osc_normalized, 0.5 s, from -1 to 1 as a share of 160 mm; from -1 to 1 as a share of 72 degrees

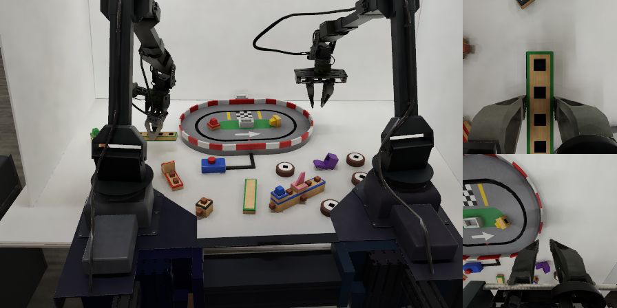R 459 -228 120, 5 -2 -100, -6 -100 1, 21. L 409 269 57, 3 22 -97, 99 -14 0, 31. Camera -723 124 713, 84 -6 -55, -7 -100 0

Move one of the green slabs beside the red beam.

[0.000, 0.000, 0.000, 0.000, 0.000, 0.000, 0.34, -0.188, -0.053, -0.195, 0.019, -0.003, 0.090, 1.00]
